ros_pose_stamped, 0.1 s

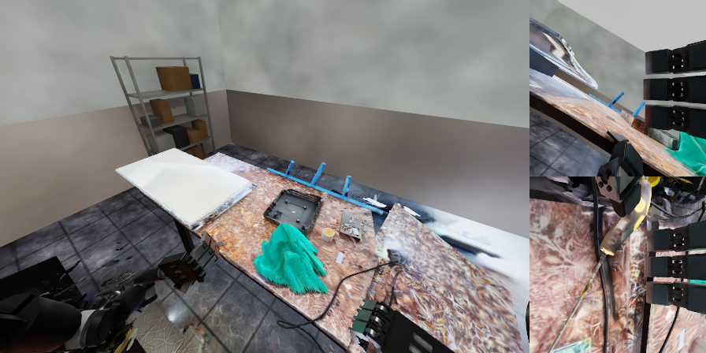R 165 -278 21, 10 0 -99, -98 -14 -10, 36, tips -112 -65 131, -105 -107 129, -81 -126 131, -57 -143 123. L 481 208 29, 94 -28 -20, 7 -39 92, 33, tips -111 67 130, -102 104 129, -78 123 129, -55 142 122. Base. Camera 34 1 679, 83 0 -55, 0 -100 0
right_pose: {position: {x: 0.1647, y: -0.2777, z: 0.0206}, orientation: {x: -0.754, y: 0.655, z: -0.039, w: 0.033}}
right_gripper: {position: 0.0361}
right_thumb: {thumb_x: -0.1117, thumb_y: -0.0653, thumb_z: 0.1306}
right_index: {index_x: -0.1053, index_y: -0.1072, index_z: 0.1294}
right_middle: {middle_x: -0.0814, middle_y: -0.1264, middle_z: 0.1310}
right_ring: {ring_x: -0.0573, ring_y: -0.1433, ring_z: 0.1232}
left_pose: {position: {x: 0.4809, y: 0.2076, z: 0.0289}, orientation: {x: 0.694, y: 0.342, z: 0.463, w: 0.432}}
left_gripper: {position: 0.0327}
left_thumb: {thumb_x: -0.1111, thumb_y: 0.0671, thumb_z: 0.1298}
left_index: {index_x: -0.1020, index_y: 0.1045, index_z: 0.1292}
left_middle: {middle_x: -0.0783, middle_y: 0.1233, middle_z: 0.1289}
left_ring: {ring_x: -0.0552, ring_y: 0.1417, ring_z: 0.1223}
base: {forward: 0.0000, left: 0.0000, turn_left: 0.000}

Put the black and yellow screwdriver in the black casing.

right_pose: {position: {x: 0.1637, y: -0.2790, z: 0.0032}, orientation: {x: -0.753, y: 0.656, z: -0.039, w: 0.030}}
right_thumb: {thumb_x: -0.1116, thumb_y: -0.0654, thumb_z: 0.1306}
right_index: {index_x: -0.1051, index_y: -0.1070, index_z: 0.1291}
right_middle: {middle_x: -0.0812, middle_y: -0.1260, middle_z: 0.1309}
right_ring: {ring_x: -0.0571, ring_y: -0.1430, ring_z: 0.1230}
left_pose: {position: {x: 0.4810, y: 0.2076, z: 0.0286}, orientation: {x: 0.694, y: 0.342, z: 0.463, w: 0.432}}
left_gripper: {position: 0.0322}
left_thumb: {thumb_x: -0.1111, thumb_y: 0.0668, thumb_z: 0.1301}
left_index: {index_x: -0.1016, index_y: 0.1040, index_z: 0.1290}
left_ring: {ring_x: -0.0551, ring_y: 0.1415, ring_z: 0.1223}
